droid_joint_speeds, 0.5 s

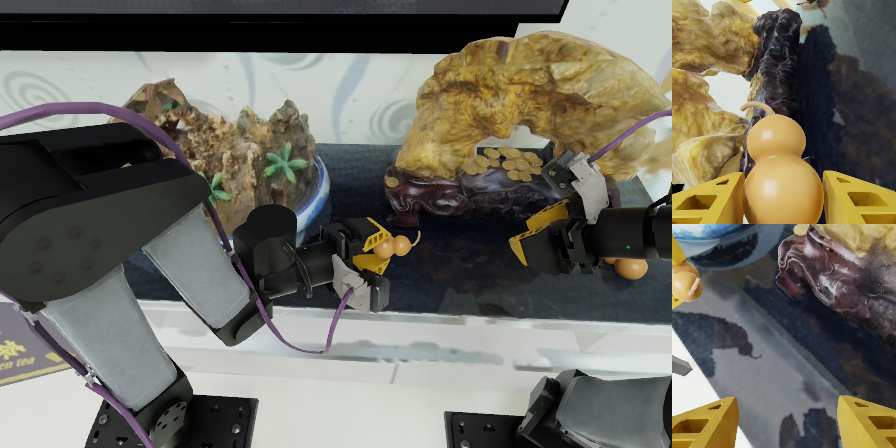R joints -32 73 47 -61 -51 -76, 236 -228 134, 45 64 -63, 75 -65 -13, 47. L joints -37 99 12 76 26 73, 237 -39 87, 44 -88 -18, -42 -2 -91, 34. Camera -84 -4 546, 62 6 -78, 7 -100 -3

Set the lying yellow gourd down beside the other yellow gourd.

[0.53, -0.04, 0.07, 0.16, -0.01, 0.34, 0.50, 0.11, -0.05, 0.19, -0.32, 0.30, 0.40, 0.71]
